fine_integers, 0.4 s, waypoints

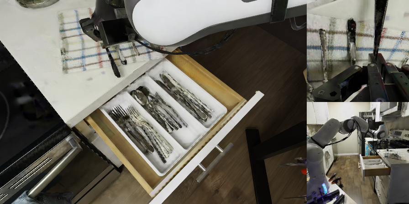R 825 -213 51, 36 -11 -93, 83 50 27, 7. Camera 685 143 429, 2 -45 -89, -100 -5 0
82465,-21282,5072,14058,23767,1348,735

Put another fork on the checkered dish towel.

84454,-22504,3921,14203,23822,1876,0
